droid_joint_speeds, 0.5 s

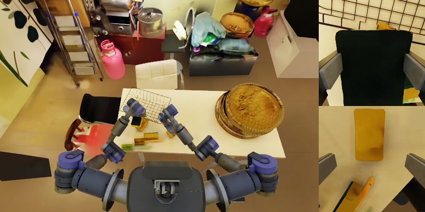R joints 140 -107 -110 -70 -10 122 90, 422 -48 120, 15 -21 -97, -80 -60 0, 90. L joints 48 98 -68 -86 -7 117 -33, 522 207 128, 17 -2 -99, -14 -99 0, 61. Camera -126 22 1391, 51 1 -86, 1 -100 0

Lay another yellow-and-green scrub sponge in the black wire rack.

[0.05, 0.06, -0.11, 0.01, 0.17, 0.03, 0.10, 0.00, -0.56, 0.07, 0.11, 1.05, -0.29, -0.56, 0.21, 0.44]
